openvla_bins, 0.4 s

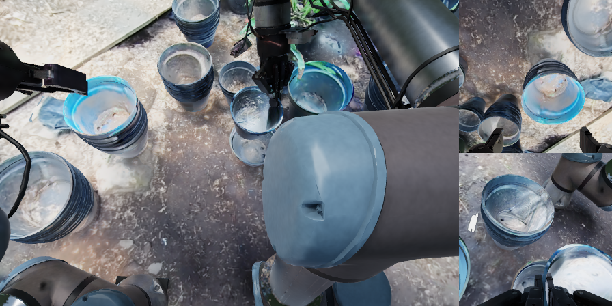R 114 -131 648, 12 84 53, -74 43 -52, 6. L -284 -108 427, 3 -7 100, -100 -4 3, 87. Camera 789, -2 -38 -92

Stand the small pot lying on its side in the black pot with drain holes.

128 141 143 125 143 122 0 128 128 128 128 128 128 254
